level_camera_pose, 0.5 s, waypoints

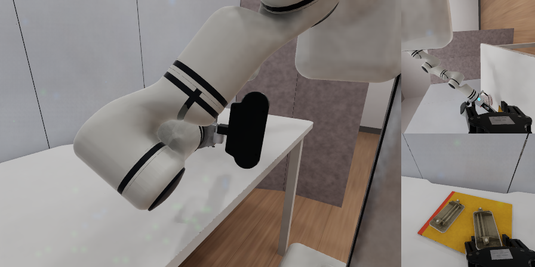R -87 262 849, -68 71 22, 30 0 95, 60. L 34 120 500, 27 8 96, -10 99 -5, 61. Camera 287, 0 32 95, 100 0 0
R478566462432571522530500595060 L508530375527508596490599495061

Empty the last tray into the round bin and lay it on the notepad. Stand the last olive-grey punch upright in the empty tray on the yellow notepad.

R484552460432570522530500595062 L508530375527508596490599495062
